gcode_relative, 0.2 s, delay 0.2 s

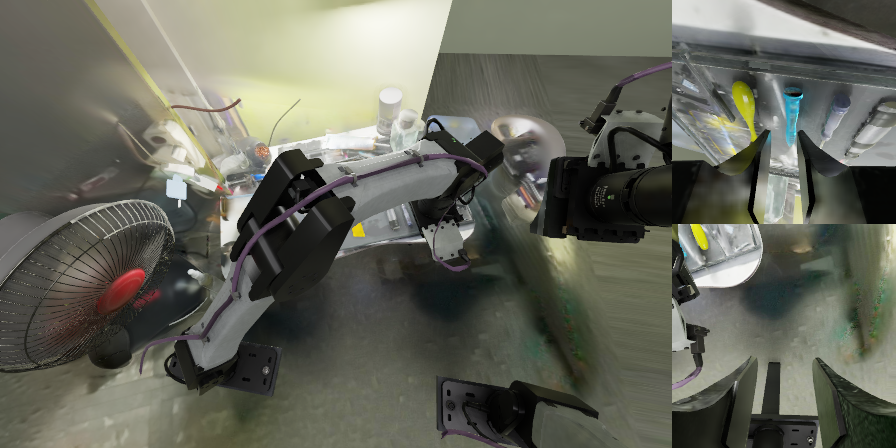R 268 -269 183, 48 1 -88, 4 -100 1, 45. L 376 -108 25, 16 -10 -98, -36 92 -15, 21. Camera 54 -2 564, 42 13 -90, 15 -99 -8

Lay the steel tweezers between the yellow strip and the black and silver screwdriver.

T1 G91 G1 X0.0 Y0.0 Z0.0 A0.0 B0.0 C0.0 S44.8
T2 G91 G1 X-9.9 Y23.8 Z7.4 A-0.6 B1.9 C2.7 S20.2
